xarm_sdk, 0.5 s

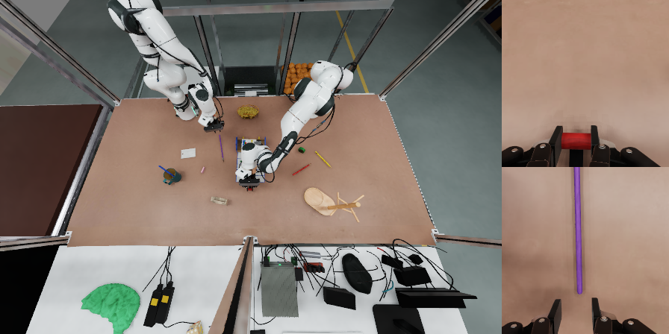R 224 -237 83, -1 0 -100, 20 -98 0, 34. L 662 8 31, 49 -1 -87, -1 -100 1, 31. Camera 859 38 1039, -33 -2 -94, 0 100 -2
right.set_servo_cartesian([224.5, -237.3, 83.1, -179.8, 0.8, 11.4])
right.set_gripper_position(327)
left.set_servo_cartesian([662.3, 7.8, 31.0, 179.4, -29.3, -0.4])
left.set_gripper_position(300)

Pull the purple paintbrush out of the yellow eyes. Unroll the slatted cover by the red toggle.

right.set_servo_cartesian([224.4, -240.2, 84.2, -179.9, 0.3, 11.5])
left.set_servo_cartesian([665.7, -3.9, 18.5, 180.1, -30.8, -2.8])
left.set_gripper_position(0)
